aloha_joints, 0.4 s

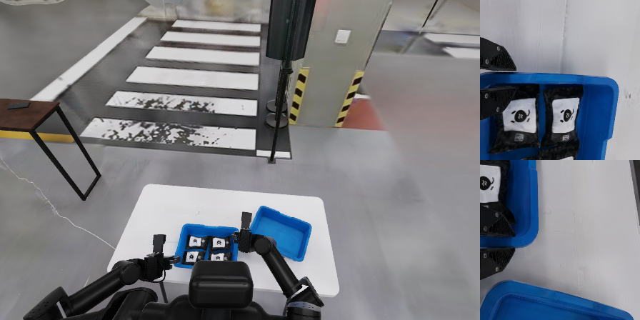R joints -27 -16 37 -93 -85 48 -62, 498 -21 75, 50 17 -85, 3 -98 -18, 17. L joints 24 68 -8 -126 95 27 39, 347 282 74, 50 -14 -85, 3 -98 17, 24. Camera -104 -53 1293, 69 4 -72, 8 -100 3
[0.417, 1.192, -0.134, -2.207, 1.657, 0.466, 0.675, 0.22, -0.471, -0.284, 0.646, -1.632, -1.477, 0.830, -1.074, 0.16]

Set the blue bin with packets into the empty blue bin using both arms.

[0.441, 1.208, -0.108, -2.229, 1.674, 0.456, 0.693, 0.00, -0.501, -0.318, 0.692, -1.648, -1.540, 0.788, -1.104, 0.00]
